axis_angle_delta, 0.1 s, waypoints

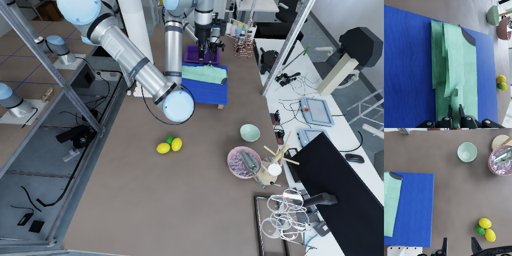R 421 -366 523, 0 0 -100, -1 -100 0, 42. L 503 152 147, -14 -71 -69, -14 -68 73, 12. Camera 416 -1127 1000, -3 57 -82, 100 6 1

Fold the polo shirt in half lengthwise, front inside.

right position: 0.0 0.0 0.0; rotation: 0.09 0.48 -0.87 0.7
left position: 0.2 0.2 -0.2; rotation: 0.91 0.40 0.14 0.2; gripper: 0.0
